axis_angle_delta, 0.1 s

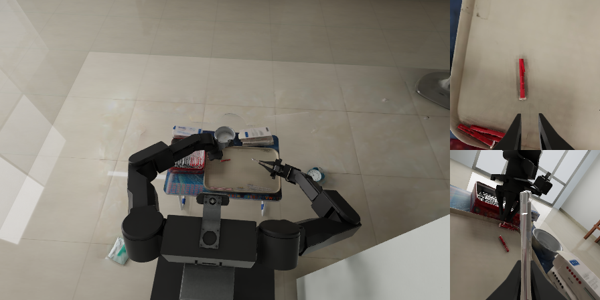R 453 -192 120, 37 93 -3, 82 -31 48, 8. L 502 16 66, 9 -33 -94, -96 -27 0, 16. Camera -180 -43 1248, 52 2 -85, 7 -100 1

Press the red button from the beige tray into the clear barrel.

right position: 0.2 -1.2 -0.5; rotation: -0.56 0.53 -0.63 1.4; gripper: 0.5
left position: 0.7 0.0 -1.3; rotation: -0.04 -0.15 0.99 0.5; gripper: 2.6
